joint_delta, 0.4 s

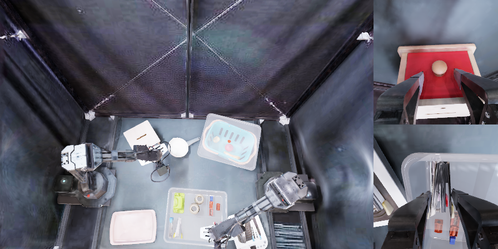R joints 31 15 15 4 64 -59, -202 -157 52, -1 -12 -99, 3 99 -12, 28. L joints 17 7 28 26 65 58, 181 193 74, 35 24 -91, -57 82 0, 44. Camera -222 1 1250, 44 0 -90, 2 -100 1

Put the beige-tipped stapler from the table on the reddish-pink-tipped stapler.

R497513516497485503472 L511520514508471499501
